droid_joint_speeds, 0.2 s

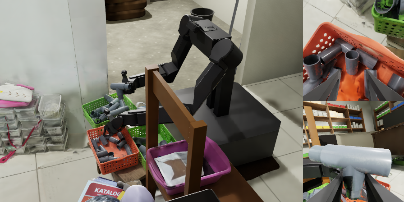R joints -17 13 11 -75 -33 49 -7, 488 -72 257, 56 76 34, 83 -52 -20, 36. L joints 46 -11 -47 48 19 -26 -35, 607 57 81, 50 -38 -78, -79 -57 -23, 44. Camera 859 1489 1279, -28 -78 -56, -94 34 0

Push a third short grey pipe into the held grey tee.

[0.00, 0.00, 0.00, 0.00, 0.00, 0.00, 0.00, 0.99, -0.02, 0.01, 0.01, 0.04, 0.00, 0.04, -0.02, 0.54]
